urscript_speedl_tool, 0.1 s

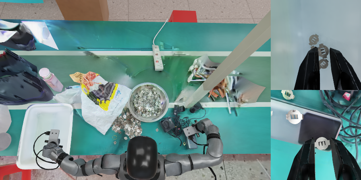R 374 1082 158, -9 100 -3, -34 0 94, 21. L -470 1114 103, -19 89 42, 97 23 -4, 16. Camera 1149, 2 93 37, 100 -2 0

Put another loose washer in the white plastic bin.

speedl(in_tool([0.000, 0.000, 0.000, 0.00, 0.00, 0.00]), a=5) # right
rq_move(255) # right
speedl(in_tool([0.003, -0.002, 0.003, 0.00, 0.00, 0.00]), a=5) # left
rq_move(255) # left
